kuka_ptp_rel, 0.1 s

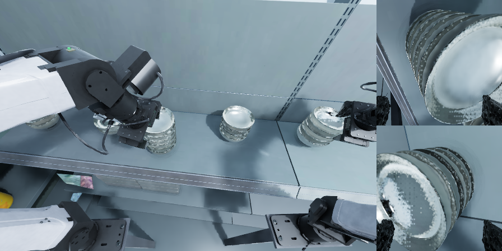R joints -34 71 56 -46 -6 77, 259 -466 156, 45 -19 -87, -82 29 -49, 80. L joints -38 76 68 -62 -4 -109, 237 141 178, 32 -16 -93, 88 -30 36, 80. Camera -35 44 527, 64 -3 -77, -3 -100 2

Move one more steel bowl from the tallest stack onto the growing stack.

R: PTP_REL {A1 -0.08, A2 0.42, A3 -0.03, A4 0.29, A5 -0.19, A6 0.01}
R: GRIP(79.8)
L: PTP_REL {A1 -0.26, A2 0.14, A3 -0.17, A4 0.23, A5 -0.19, A6 -0.09}
